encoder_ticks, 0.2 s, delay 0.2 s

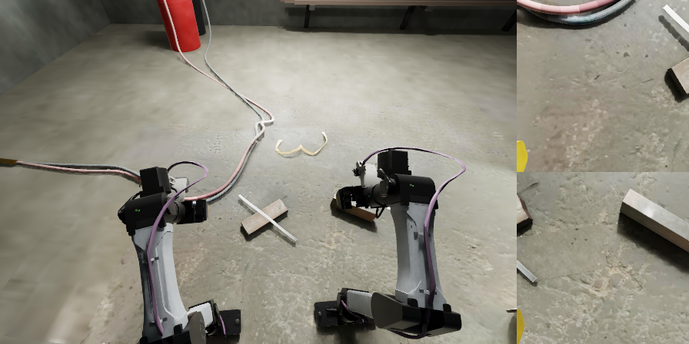R joints -13 77 98 -84 -6 -12, 274 -272 312, 46 1 -89, 2 -100 0, 94. L joints 13 76 98 -84 6 10, 268 272 316, 47 -1 -88, 1 -100 1, 94. Camera -61 61 898, 63 -3 -78, -7 -100 -2
1905,2930,3165,1092,1978,1911,94,2192,2914,3160,1090,2116,2165,94

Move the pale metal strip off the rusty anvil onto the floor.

2000,2944,3114,1127,2013,1941,50,2192,2914,3160,1090,2116,2165,94
